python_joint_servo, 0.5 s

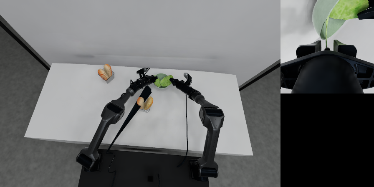R joints -4 146 -91 -66 -37 97, 586 -176 90, 69 56 -46, -7 68 73, 25. L joints -25 157 -124 -51 16 3, 592 -31 86, 60 -53 -60, -3 74 -68, 25. Camera 51 44 1047, 39 2 -92, 7 -100 1
right.servo_j([-0.075, 2.549, -1.589, -1.149, -0.649, 1.684])
right.gripper.move(0.025)
left.servo_j([-0.441, 2.743, -2.170, -0.882, 0.282, 0.049])
left.gripper.move(0.025)

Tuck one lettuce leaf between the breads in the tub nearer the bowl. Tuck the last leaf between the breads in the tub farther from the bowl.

right.servo_j([-0.069, 2.535, -1.594, -1.181, -0.627, 1.739])
right.gripper.move(0.000)
left.servo_j([-0.439, 2.729, -2.187, -0.778, 0.323, -0.056])
left.gripper.move(0.000)
